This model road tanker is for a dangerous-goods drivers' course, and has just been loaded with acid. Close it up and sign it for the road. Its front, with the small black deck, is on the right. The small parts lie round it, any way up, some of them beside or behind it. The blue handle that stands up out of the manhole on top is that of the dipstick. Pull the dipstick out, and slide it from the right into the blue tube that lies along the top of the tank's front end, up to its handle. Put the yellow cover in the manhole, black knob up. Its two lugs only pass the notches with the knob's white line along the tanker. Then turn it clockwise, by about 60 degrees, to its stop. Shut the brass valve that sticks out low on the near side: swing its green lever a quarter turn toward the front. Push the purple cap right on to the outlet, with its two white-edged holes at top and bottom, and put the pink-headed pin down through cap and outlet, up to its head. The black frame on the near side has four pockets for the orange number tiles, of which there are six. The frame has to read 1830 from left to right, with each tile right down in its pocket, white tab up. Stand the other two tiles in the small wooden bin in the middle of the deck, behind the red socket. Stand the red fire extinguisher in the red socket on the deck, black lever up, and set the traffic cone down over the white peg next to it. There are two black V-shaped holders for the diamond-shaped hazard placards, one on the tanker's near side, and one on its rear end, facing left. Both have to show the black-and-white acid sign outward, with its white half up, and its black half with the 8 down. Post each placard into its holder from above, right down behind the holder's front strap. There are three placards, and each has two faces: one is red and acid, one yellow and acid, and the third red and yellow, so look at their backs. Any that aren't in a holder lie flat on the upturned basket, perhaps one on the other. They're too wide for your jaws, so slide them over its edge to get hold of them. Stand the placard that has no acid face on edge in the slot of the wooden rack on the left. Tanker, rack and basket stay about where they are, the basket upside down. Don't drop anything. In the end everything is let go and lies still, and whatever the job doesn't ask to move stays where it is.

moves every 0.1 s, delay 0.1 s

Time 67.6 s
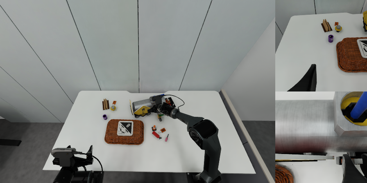C551 R528710383486582556597499525018 L423663300498551586600504500100

hold
hold
hold
hold
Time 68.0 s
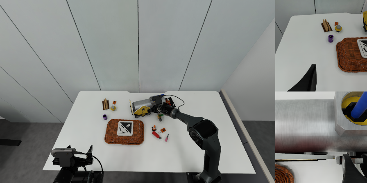C551 R528710383486582555597500525018 L423663300498551586600504500100

hold
hold
R502493497
R503488493
R505479486
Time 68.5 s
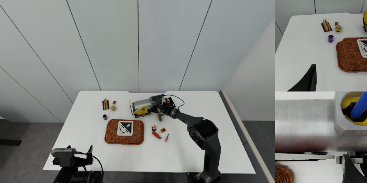C551 R528710383486582555597500524018 L423663300498551586600504500100

R506473479
R513469480496500497506
R519468483492501495506
R522473489488500495500
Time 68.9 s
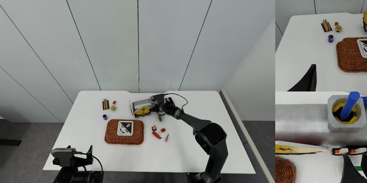C551 R531700378488583555597499524022 L423663300498551586600504500100

R522477495486500497500
R517490501489499499500
R511502503492499500500
R504513505496499500500
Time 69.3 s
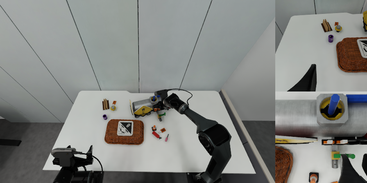C551 R536692377490589544597499525024 L423663300498551586600504500100

R501518506
R500513505
R500506505
R500502504
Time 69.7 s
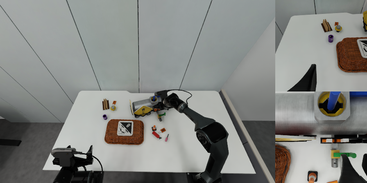C551 R537696377490591540597499525024 L423663300498551586600504500100

R500501504
R500501504
R500501504
R501501503
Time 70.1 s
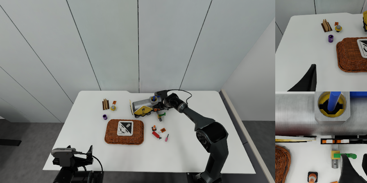C551 R537696378490591540597500525024 L423663300498551586600504500100

R500501502
hold
hold
hold
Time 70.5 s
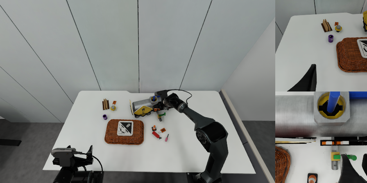C551 R537697378490591541597500525024 L423663300498551586600504500100

hold
R499505503
R499510506
R498517510
R498522512
R498523513
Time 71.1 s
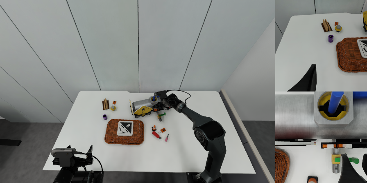C551 R536701380489591541597500525024 L423663300498551586600504500100

R498521512
R499516510
R499512508
R500506505
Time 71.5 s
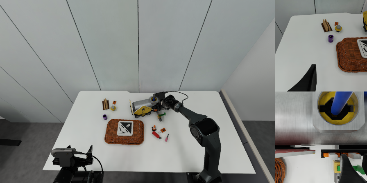C551 R535708383489591540597500526024 L423663300498551586600504500100

R501502503
R501499502
R501499502
R501499501
hold
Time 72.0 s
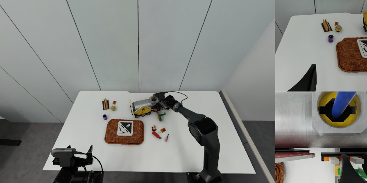C551 R535709384489591541597500525024 L423663300498551586600504500100

hold
hold
R501500500500500500476
R500500500500500500476
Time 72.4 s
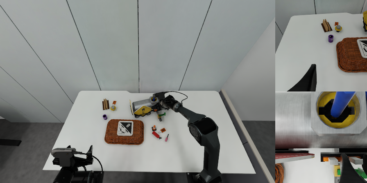C551 R535709384490591541597500525017 L423663300498551586600504500100

R500500500500500500490
R500500500500500500492
R500500500500500500492
R500500500500500500492
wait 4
R500492500
R500485499
R501470499
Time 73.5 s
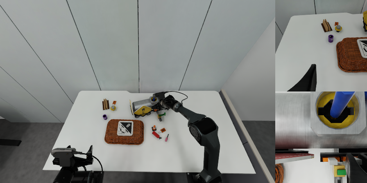C551 R535709384490591541597500525009 L423663300498551586600504500100

R501456499
R510444501504499501492
R520439504508499503492
R531458507507500502492
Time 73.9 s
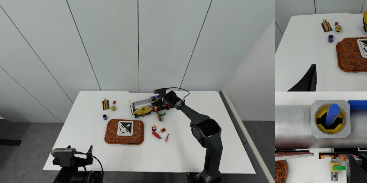C551 R537697385490590543597499525009 L423663300498551586600504500100

R536480507504500501492
R531512504498500499492
R523532501495499499492
R511535498494499499492
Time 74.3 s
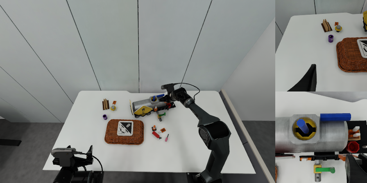C551 R548691388490588547597499524009 L423663300498551586600504500100

R503532497493499499492
R499519496495499500492
R498509497
R498502498
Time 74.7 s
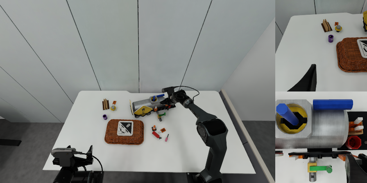C551 R550700388491590542597499524009 L423663300498551586600504500100

R499501498
R499502498
R499502498
R499501498
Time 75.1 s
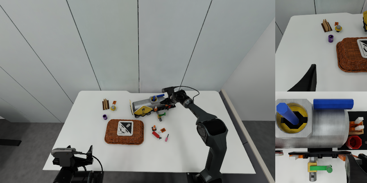C551 R550700388490590542597499525009 L423663300498551586600504500100

R499501498
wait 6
R501502498
R501503498498500499492
R500502498
